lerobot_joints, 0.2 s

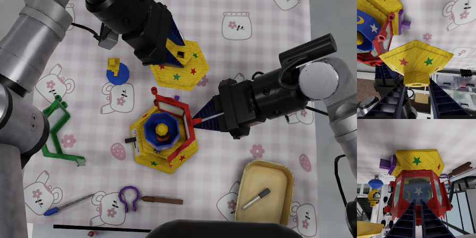R joints -40 -35 23 -85 -94 82 16, 340 -17 113, -17 75 -64, -97 -22 0, 11. L joints -86 35 -60 -41 114 85 -20, 465 20 183, -18 -51 -84, 98 -11 -14, 42. Camera 162 15 968, 21 1 -98, 3 -100 0
{"right_j1.pos": -39.8, "right_j2.pos": -34.9, "right_j3.pos": 23.3, "right_j4.pos": -84.6, "right_j5.pos": -94.2, "right_j6.pos": 82.1, "right_j7.pos": 15.7, "right_grip.pos": 11, "left_j1.pos": -86.5, "left_j2.pos": 34.5, "left_j3.pos": -59.9, "left_j4.pos": -41.0, "left_j5.pos": 114.4, "left_j6.pos": 85.1, "left_j7.pos": -20.2, "left_grip.pos": 41}

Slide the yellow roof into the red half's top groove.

{"right_j1.pos": -39.8, "right_j2.pos": -34.9, "right_j3.pos": 23.3, "right_j4.pos": -84.6, "right_j5.pos": -94.2, "right_j6.pos": 82.1, "right_j7.pos": 15.7, "right_grip.pos": 0, "left_j1.pos": -84.3, "left_j2.pos": 40.6, "left_j3.pos": -58.9, "left_j4.pos": -50.8, "left_j5.pos": 116.1, "left_j6.pos": 87.6, "left_j7.pos": -20.6, "left_grip.pos": 0}
